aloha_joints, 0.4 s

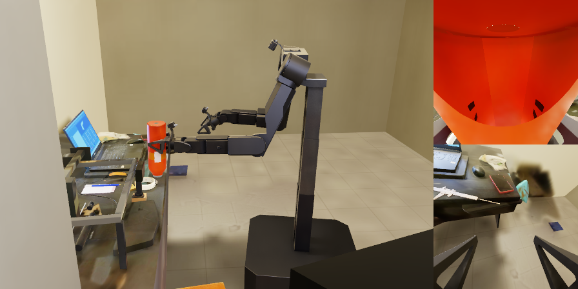R joints -7 8 1 -85 0 -1 35, 615 -267 71, 84 -9 -53, -2 -99 14, 99. L joints 25 -13 -7 63 15 0 6, 746 279 174, 100 0 5, 0 -100 -1, 83. Torso joints 40. Base. Camera 219 1955 793, 13 -93 -34, -99 -13 0
[0.429, -0.228, -0.126, 1.096, 0.253, 0.002, 0.113, 0.83, -0.118, 0.139, 0.011, -1.490, 0.006, -0.013, 0.603, 0.99, 0.040, 0.000, 0.000, 0.000]

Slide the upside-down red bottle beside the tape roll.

[0.431, -0.237, -0.121, 1.052, 0.262, -0.018, 0.187, 0.72, -0.118, 0.139, 0.011, -1.490, 0.006, -0.013, 0.603, 0.99, 0.040, 0.000, 0.000, 0.000]
